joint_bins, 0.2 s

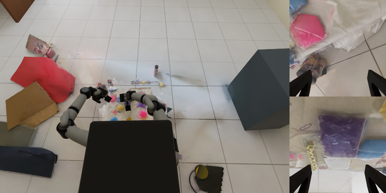R joints -89 -13 -110 -51 -26 -16 -32, 526 117 280, 47 8 -88, -14 99 1, 67. L joints -62 62 -60 -85 -14 -19 -65, 489 310 331, 13 -8 -99, -85 51 -15, 68. Camera -154 -15 1420, 52 -1 -85, -1 -100 1

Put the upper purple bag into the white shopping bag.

138 124 125 135 122 131 130 191 128 128 128 128 128 128 128 195
